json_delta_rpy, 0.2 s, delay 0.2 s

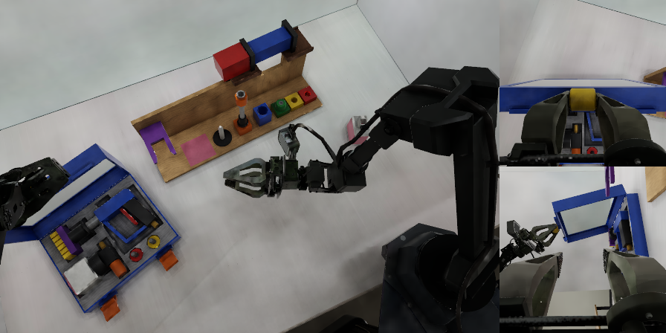R 352 -51 150, 52 85 0, -3 2 -100, 45. L 473 253 252, 55 10 -83, 18 -98 0, 28. Camera 153 15 763, 31 -17 -94, -51 -86 -1

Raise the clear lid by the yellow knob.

{"right": {"grip": 0.65}, "left": {"position": {"x": 12.5, "y": 1.9, "z": 0.9}, "rotation": {"roll": 0.2, "pitch": -1.0, "yaw": -0.3}, "grip": 0.00}}
